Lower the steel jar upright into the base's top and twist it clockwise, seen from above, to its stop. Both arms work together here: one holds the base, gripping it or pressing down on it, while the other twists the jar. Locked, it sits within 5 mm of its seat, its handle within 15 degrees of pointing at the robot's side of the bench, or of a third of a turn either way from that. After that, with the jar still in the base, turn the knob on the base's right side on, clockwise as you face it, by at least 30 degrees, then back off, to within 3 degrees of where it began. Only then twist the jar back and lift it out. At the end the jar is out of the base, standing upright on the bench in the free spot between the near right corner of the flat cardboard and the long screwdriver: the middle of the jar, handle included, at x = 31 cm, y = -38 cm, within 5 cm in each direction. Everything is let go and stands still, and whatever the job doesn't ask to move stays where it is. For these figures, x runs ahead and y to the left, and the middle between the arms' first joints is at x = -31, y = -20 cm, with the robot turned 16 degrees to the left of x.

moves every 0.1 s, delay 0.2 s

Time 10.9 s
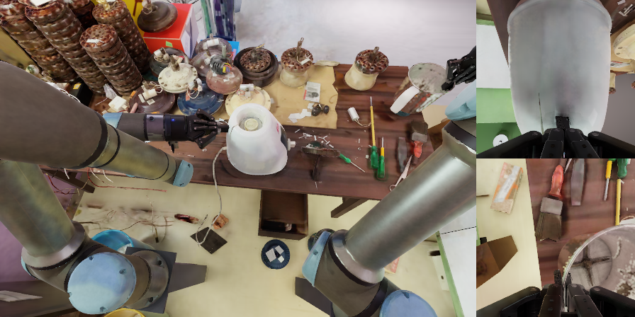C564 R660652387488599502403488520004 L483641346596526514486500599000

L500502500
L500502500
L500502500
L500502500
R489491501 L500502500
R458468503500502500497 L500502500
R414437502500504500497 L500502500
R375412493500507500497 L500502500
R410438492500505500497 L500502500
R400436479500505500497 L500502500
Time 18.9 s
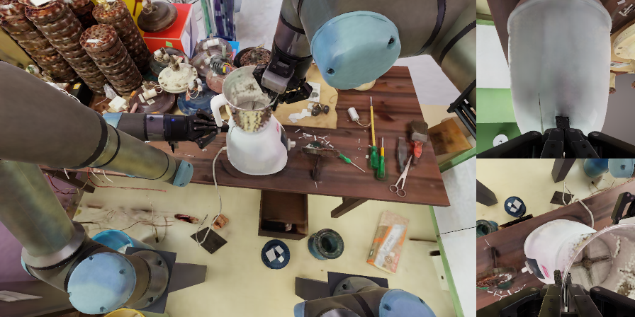C564 R514611341488599506412486545004 L483641346596526514486500599000

R499503500499500500514 L500502500
R499503500499500500508 L500502500
R499502499499500500508 L500502500
L500502500
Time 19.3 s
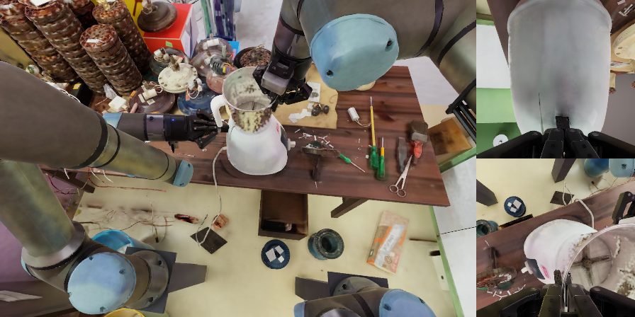C564 R514612341488599506412487545015 L483641346596526514486500599000

L500502500
L500502500
L500502500
L500502500
L500502500
L500502500
L500502500
L500502500
L500502500
L500502500
L500502500
R501500501 L500502500
L500502500
R501500501500500500488 L500502500
R501500501500500500488 L500502500
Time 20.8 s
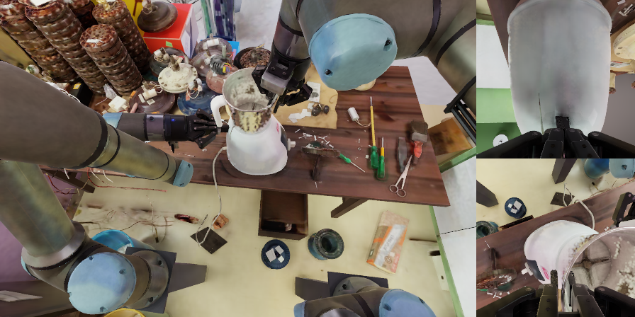C564 R513612341488599505412487545012 L483641346596526514486500599000

R501500501500500500488 L500502500
L500502500
L500502500
L500502500
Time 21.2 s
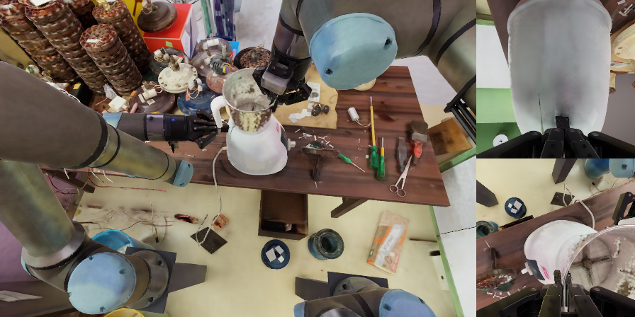C564 R513612341488599505412487545005 L483641346596526514486500599000

L500502500
L500502500
L500502500
L500502500
L500502500
L500502500
R499500499500502500496 L500502500
R499500498500504500496 L500502500
R498500497500507500496 L500502500
R497500495500508500496 L500502500
R496500494500510500496 L500502500
